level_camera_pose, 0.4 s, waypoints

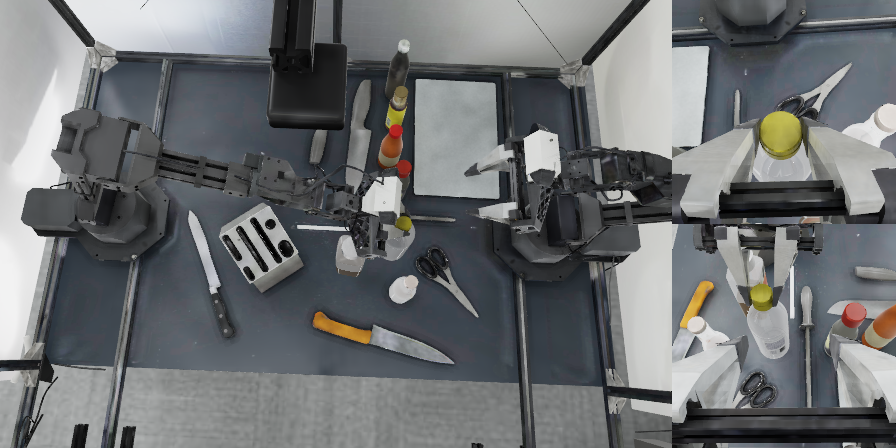R 230 739 257, -81 58 3, 4 0 100, 62. L 124 836 226, 81 59 -8, -10 0 -100, 30. Camera 1037, 0 96 26, 100 0 0
R557685314419558503504500600062 L531709306581559492490500400030

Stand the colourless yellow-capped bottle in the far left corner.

L531699307580560493491500400000
